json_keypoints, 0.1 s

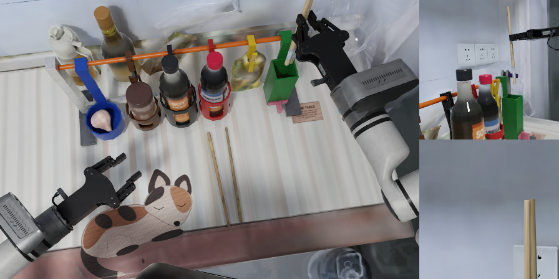R 556 -74 352, 83 55 -6, 55 -83 -1, 13. L 269 194 208, 81 -57 -13, -58 -81 -4, 39. Camera 137 6 892, 31 7 -95, 21 -98 0
{"right": {"points": [456.3, -140.2, 359.3, 547.1, -60.3, 352.3, 565.2, -87.6, 352.1]}, "left": {"points": [172.2, 263.2, 223.5, 251.8, 170.1, 206.6, 286.4, 218.2, 208.9]}}

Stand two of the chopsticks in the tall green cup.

{"right": {"points": [458.4, -138.2, 337.0, 552.1, -62.2, 333.7, 565.9, -83.5, 333.4]}, "left": {"points": [172.2, 263.2, 223.5, 251.7, 169.9, 206.6, 286.6, 218.4, 208.8]}}
